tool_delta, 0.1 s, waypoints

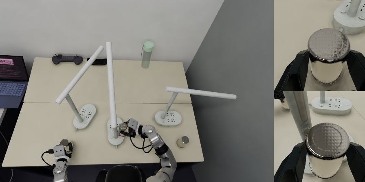R -6 891 307, -87 43 23, 26 0 97, 49. L -317 955 225, -15 43 89, 99 0 17, 49. Camera 1023, 7 85 52, 100 -8 0

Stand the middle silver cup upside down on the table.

R493506493501501500488 L500500499500500500488
